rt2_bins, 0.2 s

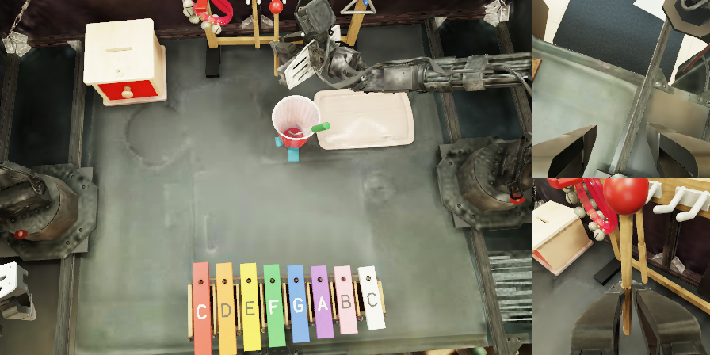R 269 -36 177, 65 67 -36, 68 -72 -13, 8. L -217 390 233, -40 -14 -91, -34 94 0, 45. Camera -201 6 854, 28 0 -96, -6 -100 -1

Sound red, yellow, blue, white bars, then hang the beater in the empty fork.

0 133 127 127 128 129 126 255 128 128 128 128 128 128 61
